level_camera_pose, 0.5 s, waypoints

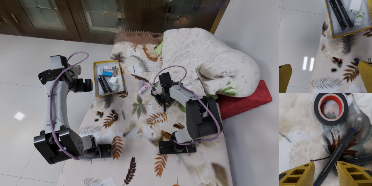R 145 806 470, -6 95 31, 83 -12 54, 31. L -308 634 438, -1 89 45, 100 -2 7, 94. Camera 868, 0 84 54, 100 0 0
R536702367494595531583488554031 L423659360499589545600498507094

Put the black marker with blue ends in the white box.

R542700358503582557600500495032
